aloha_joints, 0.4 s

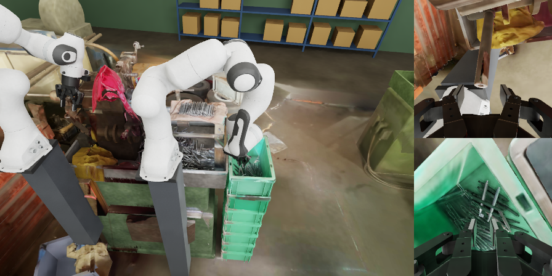R joints -87 59 11 -119 -131 167 -142, 170 -696 141, 2 -19 -98, 57 81 -15, 20. L joints 9 -39 -56 -166 -30 111 -50, 166 173 480, -31 27 -91, -20 -96 -21, 50. Camera -751 -565 1117, 75 5 -65, 7 -100 1
[0.149, -0.686, -0.972, -2.897, -0.525, 1.933, -0.865, 0.59, -1.519, 1.025, 0.185, -2.076, -2.281, 2.919, -2.479, 0.24]

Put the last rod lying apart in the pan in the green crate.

[0.149, -0.686, -0.972, -2.897, -0.525, 1.933, -0.865, 0.59, -1.523, 1.027, 0.183, -2.074, -2.273, 2.921, -2.490, 0.24]
